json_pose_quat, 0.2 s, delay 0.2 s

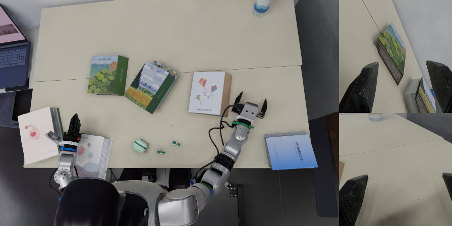R 349 -409 35, 89 -40 -21, -39 -92 5, 82. L 283 283 92, 99 -6 -16, 12 -42 90, 53. Camera 134 -206 870, 19 14 -97, -1 -99 -15
{"right": {"position": [0.349, -0.409, 0.035], "rotation": [0.147, 0.766, -0.140, 0.610], "gripper": 0.082}, "left": {"position": [0.283, 0.283, 0.092], "rotation": [0.366, 0.651, 0.393, 0.536], "gripper": 0.053}}

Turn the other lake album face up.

{"left": {"position": [0.340, 0.275, 0.075], "rotation": [0.370, 0.638, 0.463, 0.491], "gripper": 0.052}}
